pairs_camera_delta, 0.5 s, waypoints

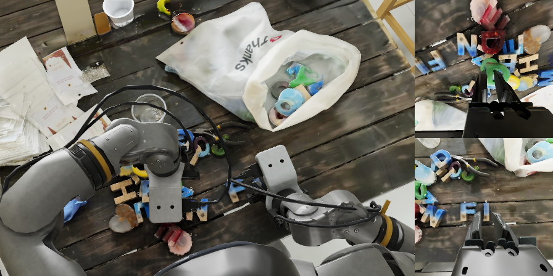R 102 84 661, -22 -19 96, 94 -32 16, 20. L -67 82 650, 1 43 90, -100 5 -1, 13. Camera 701, 0 -32 -95

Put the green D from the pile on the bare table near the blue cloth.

R: position x=+1 y=+1 z=+1 rotation rx=-0.4 ry=+0.2 rz=+0.8 grip=-1 | L: position x=+1 y=-2 z=-1 rotation rx=+0.0 ry=+0.2 rz=+0.3 grip=-13
